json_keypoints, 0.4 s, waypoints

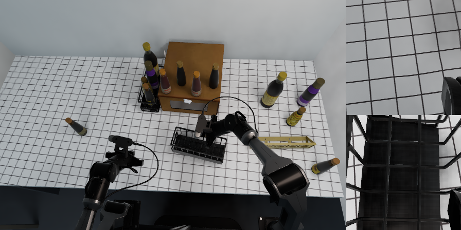R 344 3 107, 8 54 -84, 99 -17 -2, 2. L 214 273 179, 52 -8 -85, -15 -99 0, 0. Camera -6 2 1029, 42 13 -90, 11 -99 -10
{"right": {"points": [334.1, -61.5, 207.9, 332.7, 5.2, 107.5, 354.4, 1.5, 107.2]}, "left": {"points": [152.2, 282.1, 281.2, 213.0, 262.7, 179.1, 216.0, 282.5, 179.1]}}

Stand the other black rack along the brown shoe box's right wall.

{"right": {"points": [371.2, -192.0, 265.8, 385.3, -125.6, 166.4, 404.1, -132.4, 166.5]}, "left": {"points": [152.3, 282.0, 281.4, 213.1, 262.7, 179.3, 216.1, 282.5, 179.3]}}
